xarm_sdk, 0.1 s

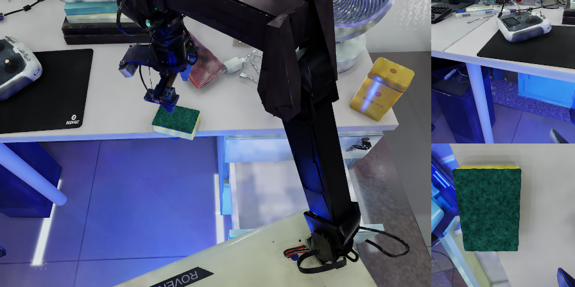R 376 -135 113, -2 -1 -100, 80 -60 -1, 87. L 235 301 108, 98 5 -21, 4 -100 -6, 87. Camera -38 -58 597, 48 -19 -86, -37 -93 0
right.set_servo_cartesian([375.8, -134.7, 113.5, -179.6, 1.4, 53.0])
right.set_gripper_position(850)
left.set_servo_cartesian([235.4, 301.1, 107.9, -164.8, -77.1, -12.7])
left.set_gripper_position(850)

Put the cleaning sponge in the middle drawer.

right.set_servo_cartesian([376.6, -133.5, 112.1, -179.6, 1.2, 53.0])
right.set_gripper_position(846)
left.set_servo_cartesian([235.4, 301.1, 108.1, -164.7, -77.2, -12.7])
